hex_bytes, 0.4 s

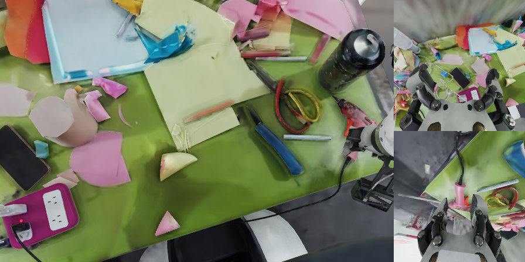R 343 816 118, 0 100 1, -94 0 35, 54. L -401 581 128, -3 58 81, 100 -1 5, 120. Camera 872, 0 98 19, 100 0 0

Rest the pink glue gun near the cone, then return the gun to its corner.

8257FC8D87FD80A8048DD800800800800800800000
